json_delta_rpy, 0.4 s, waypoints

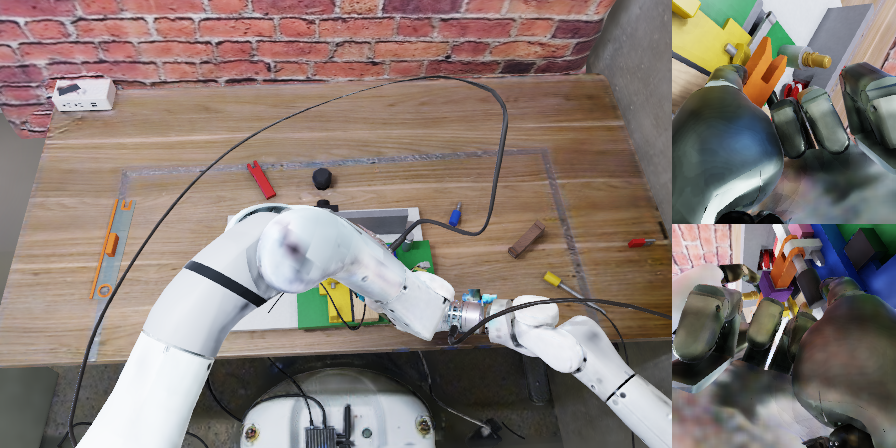R 408 -118 85, 50 25 -83, 1 -96 -28, 17, tips 43 -147 237, 44 -173 238, 32 -140 150, 53 -143 142, 67 -149 120. L 462 -17 99, 1 41 -91, 100 5 3, 26, tips -6 149 237, -7 190 237, 4 149 142, 22 154 132, 41 162 118. Camera 0 22 1123, 48 -2 -88, -5 -100 0

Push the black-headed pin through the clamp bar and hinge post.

{"right": {"position": {"x": 5.3, "y": -0.6, "z": 0.4}, "rotation": {"roll": -0.1, "pitch": 0.1, "yaw": 0.2}, "grip": 0.00, "thumb": {"thumb_x": 0.0, "thumb_y": 0.1, "thumb_z": 0.0}}, "left": {"rotation": {"roll": 0.0, "pitch": 0.0, "yaw": -0.1}, "grip": 0.00, "thumb": {"thumb_x": -0.2, "thumb_y": -0.5, "thumb_z": 0.2}, "index": {"index_x": 0.2, "index_y": -0.7, "index_z": -0.2}, "ring": {"ring_x": 0.0, "ring_y": -0.1, "ring_z": 0.1}}}
